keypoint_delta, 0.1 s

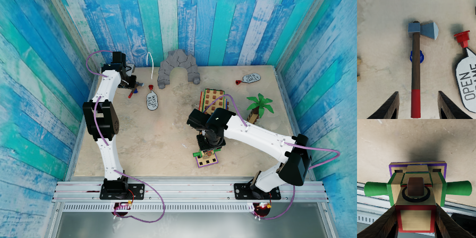R 107 789 305, -2 100 2, 97 2 23, 31. L -281 819 678, 1 90 43, 99 5 -13, 38. Camera 943, -2 87 49, 100 2 0

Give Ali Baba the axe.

R500500500530501507470500493 L494515509500499498509501497
